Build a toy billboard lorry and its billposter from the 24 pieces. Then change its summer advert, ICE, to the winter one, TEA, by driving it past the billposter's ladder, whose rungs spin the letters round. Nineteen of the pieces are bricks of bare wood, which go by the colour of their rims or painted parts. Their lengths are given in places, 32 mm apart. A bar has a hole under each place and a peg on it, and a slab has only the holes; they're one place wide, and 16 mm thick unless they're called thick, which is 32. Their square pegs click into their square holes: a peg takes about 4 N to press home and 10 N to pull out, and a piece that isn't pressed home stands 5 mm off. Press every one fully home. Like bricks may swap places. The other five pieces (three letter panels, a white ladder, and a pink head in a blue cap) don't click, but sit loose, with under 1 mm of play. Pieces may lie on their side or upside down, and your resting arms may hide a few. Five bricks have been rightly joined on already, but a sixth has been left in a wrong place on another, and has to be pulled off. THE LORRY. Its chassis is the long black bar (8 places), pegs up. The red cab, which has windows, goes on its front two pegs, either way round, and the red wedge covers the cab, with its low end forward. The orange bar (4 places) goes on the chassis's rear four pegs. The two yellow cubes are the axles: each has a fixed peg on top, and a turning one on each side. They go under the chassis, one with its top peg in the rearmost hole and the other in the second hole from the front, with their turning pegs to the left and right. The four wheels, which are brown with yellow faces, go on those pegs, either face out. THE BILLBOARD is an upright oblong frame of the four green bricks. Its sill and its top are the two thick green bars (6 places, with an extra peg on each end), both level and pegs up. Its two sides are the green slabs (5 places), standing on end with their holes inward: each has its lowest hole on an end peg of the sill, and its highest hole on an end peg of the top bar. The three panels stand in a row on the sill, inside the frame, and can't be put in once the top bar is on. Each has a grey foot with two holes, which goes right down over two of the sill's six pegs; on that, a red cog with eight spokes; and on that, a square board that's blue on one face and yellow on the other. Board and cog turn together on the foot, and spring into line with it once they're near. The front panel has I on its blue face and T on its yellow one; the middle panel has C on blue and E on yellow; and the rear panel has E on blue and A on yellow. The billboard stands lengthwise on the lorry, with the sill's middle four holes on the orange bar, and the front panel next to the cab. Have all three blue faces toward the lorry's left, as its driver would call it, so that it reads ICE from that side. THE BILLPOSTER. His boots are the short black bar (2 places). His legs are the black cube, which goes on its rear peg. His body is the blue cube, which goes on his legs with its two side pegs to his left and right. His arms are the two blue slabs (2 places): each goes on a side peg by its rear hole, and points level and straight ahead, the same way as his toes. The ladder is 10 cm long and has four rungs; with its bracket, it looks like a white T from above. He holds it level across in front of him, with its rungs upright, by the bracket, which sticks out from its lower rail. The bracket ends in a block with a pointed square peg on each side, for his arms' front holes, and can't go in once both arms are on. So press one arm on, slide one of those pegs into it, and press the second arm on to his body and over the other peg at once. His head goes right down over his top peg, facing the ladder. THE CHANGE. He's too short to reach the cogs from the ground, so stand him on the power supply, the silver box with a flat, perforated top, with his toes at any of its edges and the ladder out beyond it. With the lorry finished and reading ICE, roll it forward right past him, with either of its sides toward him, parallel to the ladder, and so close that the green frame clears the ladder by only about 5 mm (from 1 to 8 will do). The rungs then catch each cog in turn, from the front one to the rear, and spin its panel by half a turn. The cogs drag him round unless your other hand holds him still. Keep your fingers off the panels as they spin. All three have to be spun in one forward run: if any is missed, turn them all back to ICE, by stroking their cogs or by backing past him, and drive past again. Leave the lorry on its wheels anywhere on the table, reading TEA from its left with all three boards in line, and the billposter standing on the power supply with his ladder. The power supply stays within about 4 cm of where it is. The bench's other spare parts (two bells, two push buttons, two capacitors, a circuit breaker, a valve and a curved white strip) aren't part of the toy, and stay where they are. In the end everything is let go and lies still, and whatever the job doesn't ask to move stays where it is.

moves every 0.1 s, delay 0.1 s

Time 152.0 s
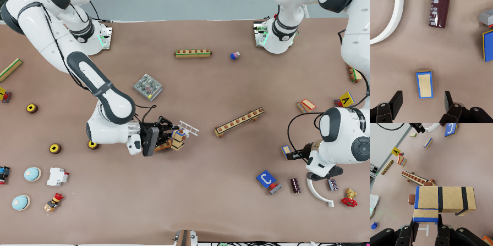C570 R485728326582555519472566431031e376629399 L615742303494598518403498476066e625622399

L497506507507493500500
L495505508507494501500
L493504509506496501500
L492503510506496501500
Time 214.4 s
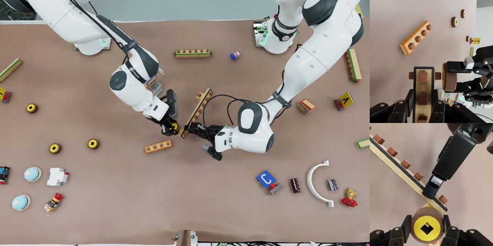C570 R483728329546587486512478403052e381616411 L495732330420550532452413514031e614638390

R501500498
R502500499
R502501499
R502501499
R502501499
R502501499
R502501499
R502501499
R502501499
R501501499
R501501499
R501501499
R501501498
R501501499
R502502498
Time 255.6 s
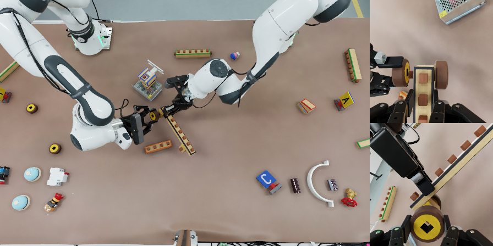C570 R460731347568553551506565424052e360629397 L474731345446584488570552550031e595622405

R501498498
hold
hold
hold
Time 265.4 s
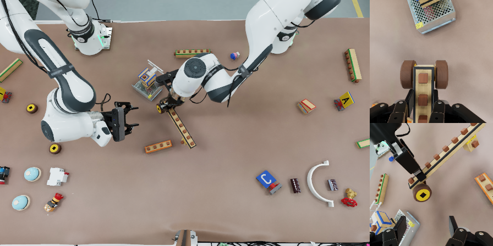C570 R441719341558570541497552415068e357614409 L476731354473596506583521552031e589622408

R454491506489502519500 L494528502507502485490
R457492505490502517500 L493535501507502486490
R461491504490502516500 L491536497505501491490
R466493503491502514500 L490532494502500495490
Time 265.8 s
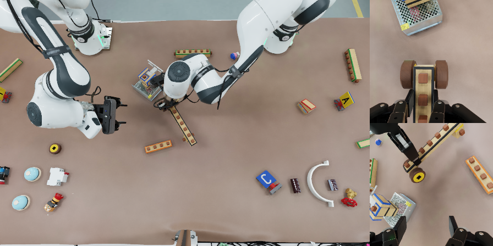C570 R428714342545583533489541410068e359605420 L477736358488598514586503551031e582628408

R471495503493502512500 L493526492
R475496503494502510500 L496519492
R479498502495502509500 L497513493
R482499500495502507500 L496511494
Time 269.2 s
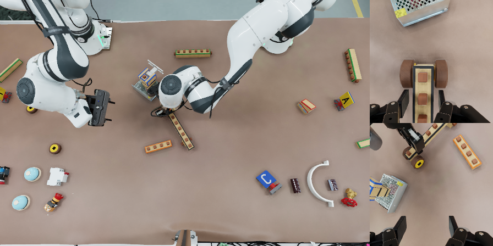C570 R417711342532592523481530407068e361598431 L475747356491599515586500551048e577637405

R466515487501513507518 L502483500
R458519485501515509507 L503476498
R456521485502516509500 L503472497498500499500
R459520485502515509500 L503472498
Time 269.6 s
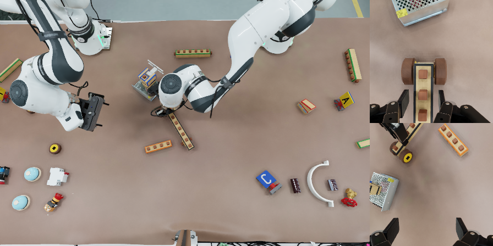C570 R406715338529594520466529411086e360599430 L476743355492599514586500551048e578636406

R458520485502515509500 L503471497497500498500
R457520484501516509500 L504471495496500498500
R460519485501516508500 L504472495495500497500
R458519485500516508500 L505474492493500496518
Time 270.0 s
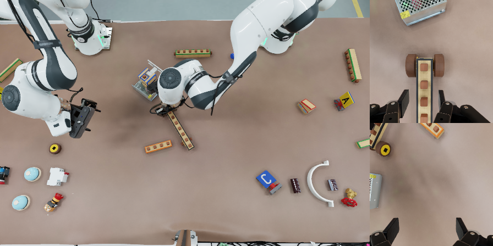C570 R396720335525595518452528417086e359600428 L477737353493599511586500551048e578633407

R457520485500516508500 L506476490490500494518
R459519486500516508500 L506478490490499494517
R458520486500516508500 L506481489489499493505
R457520485500517508500 L507484487488499493500
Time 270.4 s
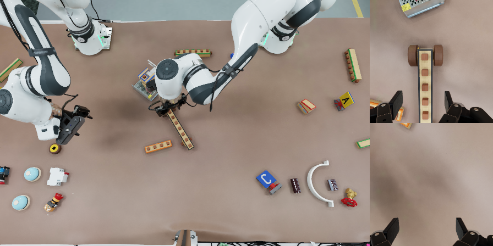C570 R383725330520597513435523427086e356601425 L479730349499600502586500550066e578629409

R458519486500516508500 L507486487488500493500
R457520485500516508500 L507490487488500493500
R457520484500517508500 L508492487488499493500
R459519484499516507500 L507494488489499494500
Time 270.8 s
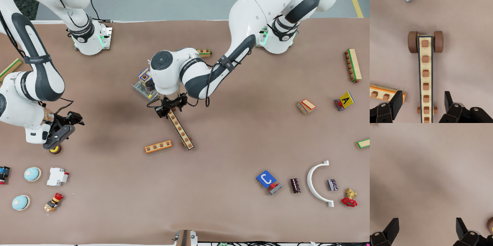C570 R372730327516598510424519438086e355603423 L481728345505600492587500550066e577628412

R459519482499516507500 L507496488489499494500
R458519481499517507500 L508498487488500493500
R460518481499516507500 L508499488489500494500
R459519480498517507500 L508503489489500493500
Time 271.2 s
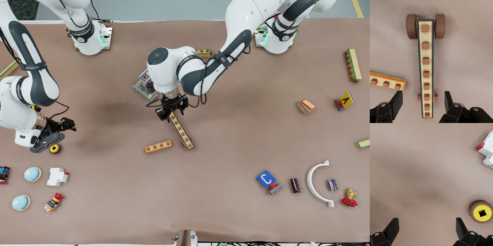C570 R358736323510599507412512454086e352605420 L484728340512597479587500550066e575628414

R459519479498516507500 L507507489489500494500
R461519480498515506500 L507510490489500494500
R472514484499511505500 L504510494492500496500
R476512485499509504500 L501512495493500497500
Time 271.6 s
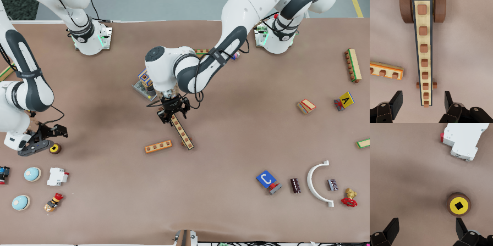C570 R347741320506600503406507468086e351607417 L487730336519593470586499550066e573628415

R480510486499508504500 L499513495494500498500
R481509487499508504500 L499513494494500498500
R482509488500507504500 L498513495495500499500
R484508489500506504500 L496511496496501500500
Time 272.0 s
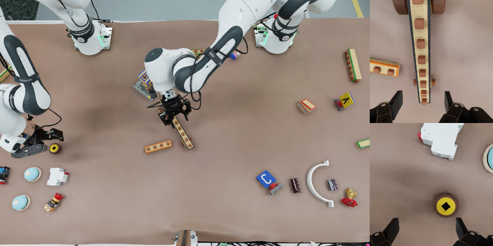C570 R342742318505600502404505474086e350609415 L489732335522591466586498551066e571629416

R486508490500505504500 L495509496496501500500
R487507490499504504500 L494508496496501500500
R488507491499504504500 L494508497496501501500
R488507491500504503500 L494509497496501501500
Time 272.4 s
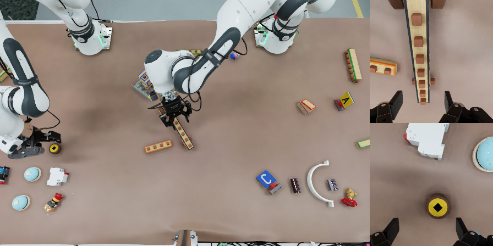C570 R339744316503600501402503480086e349610413 L490734334525590463586498551066e570630416

R489506492500503503500 L493508497497501501500
R491505493500502503500 L494507498
R493504493 L493505499
R495503494 L492503499
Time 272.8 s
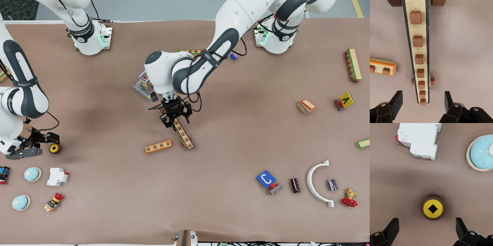C570 R337745316503600500402503482086e349611413 L490736333525589462586497551066e570631416

R496502494 L492503499
R496502495 L492503500
R496503495 L493503500
R496503496 L496503500
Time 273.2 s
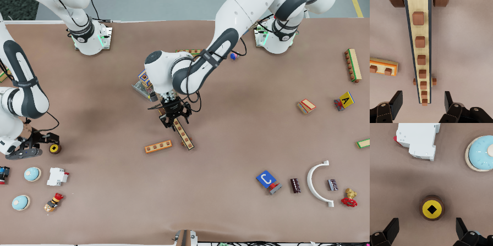C570 R337745315502600500402502482086e349611413 L489736333524589461586499551066e569631416

R498503497 L498501500
R498502498
hold
hold
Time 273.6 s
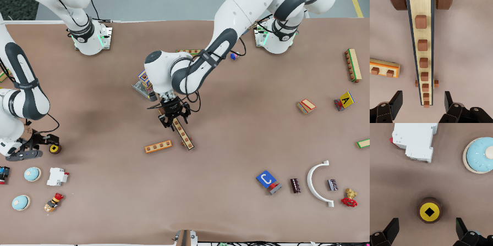C570 R336746314500600500402500482086e349612411 L488736333524589460587500550066e569632416

hold
R501498501
R501498502
R501498502
R501499502
R501499502
R501499502
R500509502 L503509495
R500518502 L506517491
R500525502 L507523488
R500523501 L506522491
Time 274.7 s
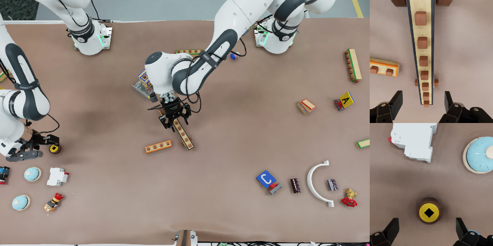C570 R336747314500600501402501482086e349613411 L489738332524588460586500550066e569632416

R499523499 L504521492
R499519498 L502518493
R499517497 L501515494
R499515496 L501514494
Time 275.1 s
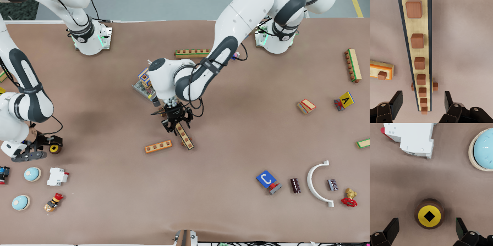C570 R336753315501600502402501482086e348615408 L491743330524589460586499550066e569634414

R498514496 L500513494
R498514496 L500513493
R498514496 L500513493
R498513496 L500512493
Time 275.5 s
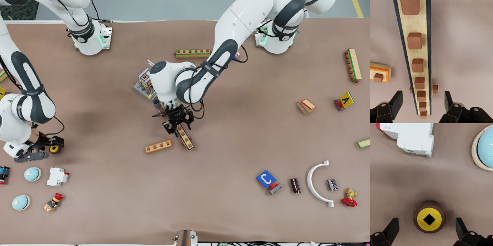C570 R336756315501600502402501482086e348617407 L492746328524589460587499550066e569636413

R498510495 L499510495
R498508495 L499507496
R498505495 L498505497
R498504495 L498504497
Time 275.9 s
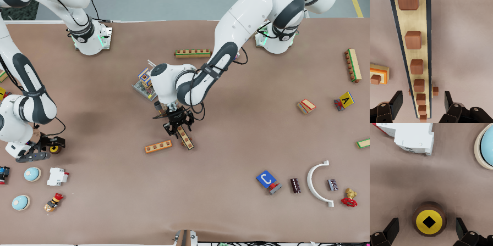C570 R336758316501600502402501482086e348618406 L492747328524589460586499550066e569637413

R498504495 L498504497
R498504495 L498504498
R498504496 L498504498
R499503497 L499503499
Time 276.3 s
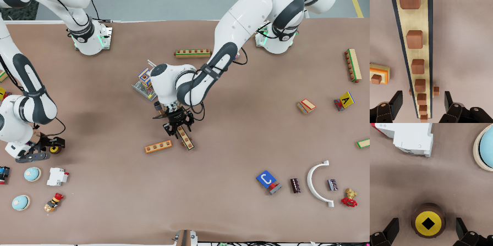C570 R336759315500600501402501482086e348618406 L492748327524589460587499550066e568638413

R499502498 L499502499
hold
hold
hold
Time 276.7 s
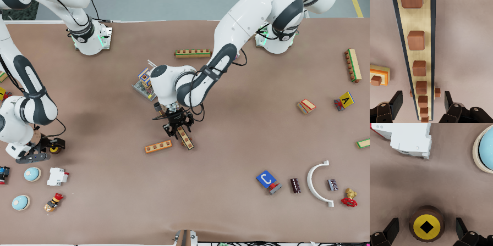C570 R336759314500600501402500482086e348619405 L492749327524589460586500550066e568638412

R501499501500501500460 L500499501499500500460
R501499501500501500460 L500499501499500500460
R501499501500501500460 L500500502500500500460
R500500501500500500460 L501500502500500500460
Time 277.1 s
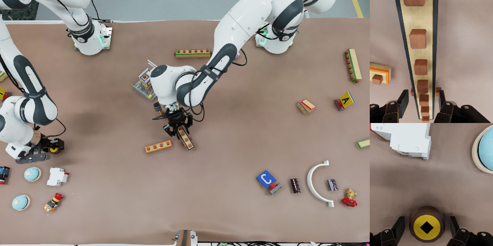C570 R336759314500600500401500483056e348619405 L491748326523588460586500550034e568638412

R500499501500500500460 L501500502500500500466
R500500501500500500460 L501500503500500500469
R500500501500500500460 L501500502500500500470
R500500501500500500460 L501500502500500500470
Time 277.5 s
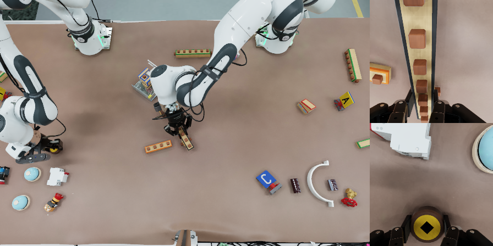C570 R336759314500600500401500483052e348619405 L491748326523588460586500550031e568638412

L501500503
L501500502
L501500502
L501500502
L501500502
L501500502
L501500502
L501500502
L501500502
L501500502
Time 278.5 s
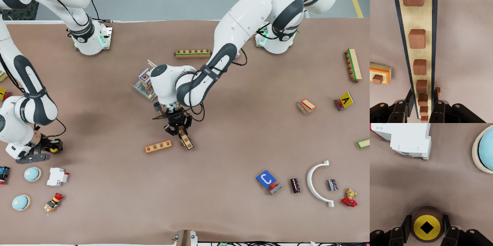C570 R336759314500600500401500483052e348619405 L491748327523588459586501550031e568638412

hold
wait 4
R500493501 L501487500
R501487501 L501475500501499501490
R501480502 L500470502500493506490
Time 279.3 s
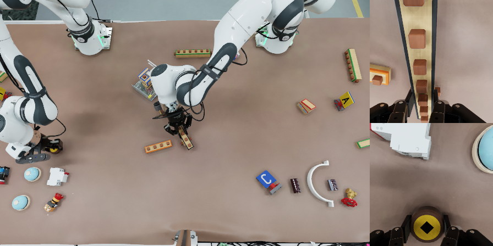C570 R336759314500600500401500483052e348618406 L491748327523588459587501550031e569637413

R502475502 L498466503500487511490
R512474507502496497490 L498471504501482516490
R523476512503493496490 L497477504501480518490
R532478515504490494490 L496483504502479520490
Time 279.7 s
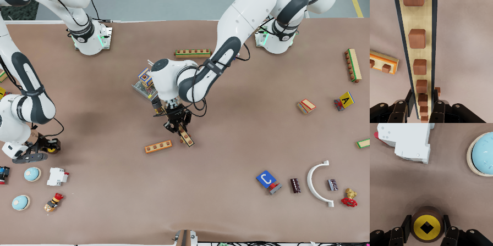C570 R336755313500600499402500482052e349616407 L491741329519590461580509560031e571633414

R538480516504489492490 L496487504502479520490
R541482516504488491490 L495488504503479520490
R543483516503488490490 L494487504503478520490
R543484517503487489490 L494486503504478519490
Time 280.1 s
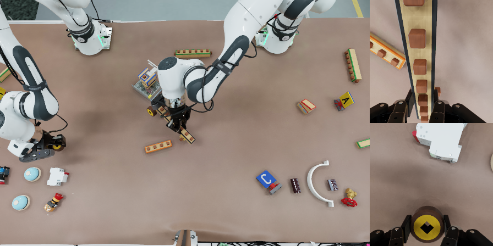C570 R347750316504600502404505471052e350613410 L490740331509594466560522577031e575628414

R543484517503487488490 L493485503504478519490
R543484518503487488490 L493485503505478519490
R542483517503487488490 L493485502505477519490
R542483517502487488490 L493486502506477518490
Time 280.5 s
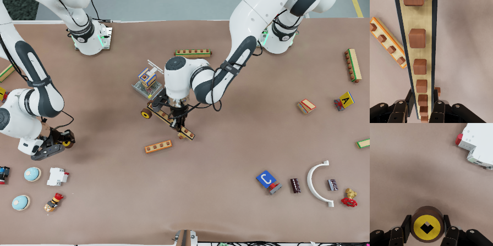C570 R357749319510599505408511461052e351612412 L488738332501596470540527588031e578625414

R543483516502487488490 L493486502506477518490
R543483516502488488490 L492487502506477518490
R543482516502488488490 L492488501507477518490
R543482516502487488490 L493488501507477518490
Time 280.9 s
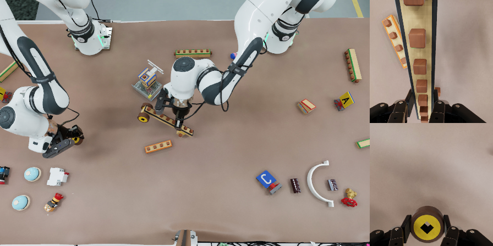C570 R370746323518598508416520450052e352610413 L487738335490597476511525596031e581622413

R542481516501487488490 L493488500508477517490
R542481516501487487490 L493488500508477517490
R542481516501488487490 L492487500509478517490
R542481516500488487490 L491487500509478516490
